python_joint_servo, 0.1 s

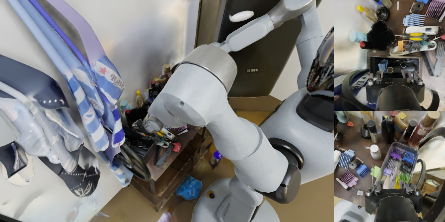R joints -119 -61 66 103 145 -36 24, 517 -155 133, 27 8 -96, 42 -91 5, 46. L joints 100 69 -34 -119 -89 20 -2, 505 273 157, 50 8 -86, -84 -23 -50, 57. Camera 61 533 917, 45 -46 -77, -72 -69 0
right.servo_j([-2.075, -1.069, 1.151, 1.798, 2.532, -0.624, 0.417])
right.gripper.move(0.046)
left.servo_j([1.744, 1.199, -0.589, -2.071, -1.548, 0.348, -0.042])
left.gripper.move(0.057)

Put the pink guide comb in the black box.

left.servo_j([1.753, 1.204, -0.594, -2.064, -1.538, 0.338, -0.030])
left.gripper.move(0.058)
